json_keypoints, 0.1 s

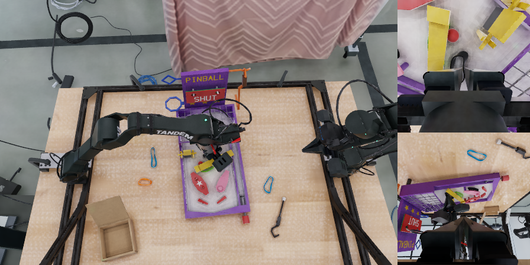R -7 -285 221, 0 72 -69, -100 1 1, 0. L 69 -11 48, 17 -11 -98, 79 60 7, 3. Camera -312 22 997, 43 1 -90, -2 -100 -2
{"right": {"points": [-6.8, -371.4, 304.1, 3.3, -285.1, 220.8, -16.7, -284.9, 221.0]}, "left": {"points": [49.5, 2.5, 165.5, 78.5, -3.7, 48.7, 60.2, -17.6, 47.2]}}

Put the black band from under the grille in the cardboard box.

{"right": {"points": [-6.9, -371.3, 304.2, 3.3, -284.9, 221.0, -16.7, -284.7, 221.2]}, "left": {"points": [49.0, 1.6, 172.8, 76.9, -5.8, 55.8, 61.0, -17.9, 54.5]}}
